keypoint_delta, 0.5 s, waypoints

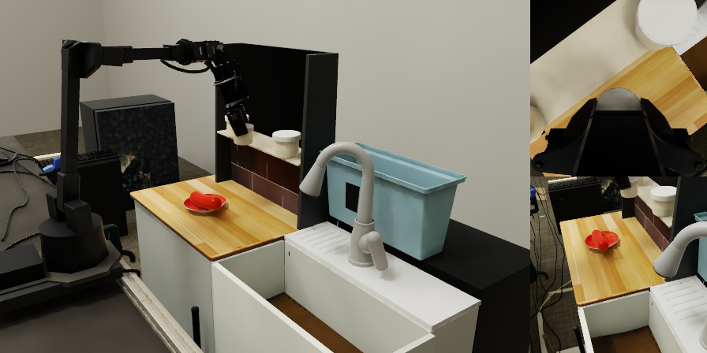R -51 243 1019, 33 94 -3, -4 -1 -100, 43. Camera 427, 0 33 94, 100 1 0

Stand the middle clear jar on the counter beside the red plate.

R446510438499499465506500552
